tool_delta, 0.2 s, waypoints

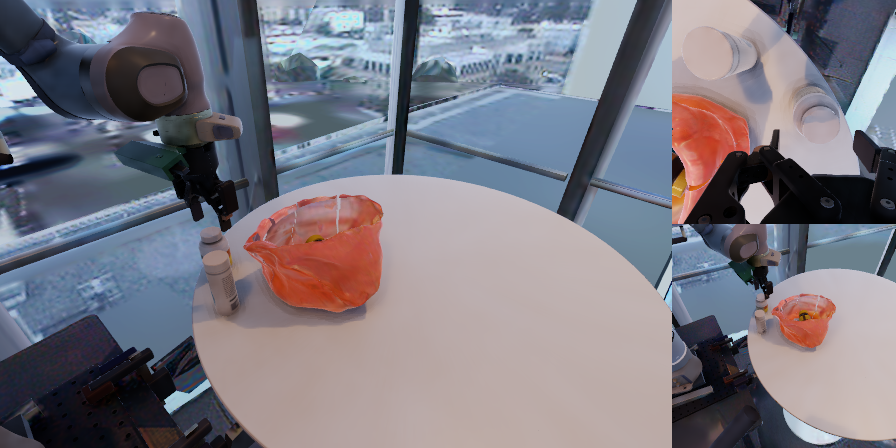R -247 341 560, 1 100 1, -85 0 52, 75. Camera 454, -1 53 85, 100 2 0

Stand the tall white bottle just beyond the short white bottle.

R543450461500501513501
